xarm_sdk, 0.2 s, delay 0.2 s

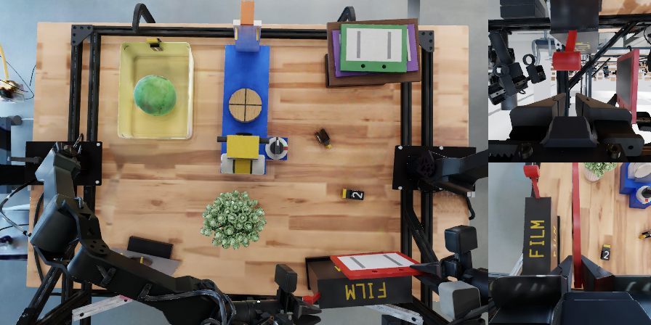R -191 -318 243, -4 44 -90, 100 9 0, 7. L -293 -138 210, -10 -94 -31, 99 -11 0, 9. Camera -14 -5 737, 3 2 -100, 2 -100 -2
right.set_servo_cartesian([-191.1, -318.1, 242.9, 179.9, -26.3, 95.0])
right.set_gripper_position(73)
left.set_servo_cartesian([-293.1, -138.4, 210.0, -179.3, 71.6, 84.4])
left.set_gripper_position(101)

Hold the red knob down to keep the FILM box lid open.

right.set_servo_cartesian([-190.9, -318.8, 241.8, 179.9, -26.1, 95.1])
right.set_gripper_position(0)
left.set_servo_cartesian([-293.8, -137.8, 205.5, -179.4, 71.6, 84.4])
left.set_gripper_position(89)
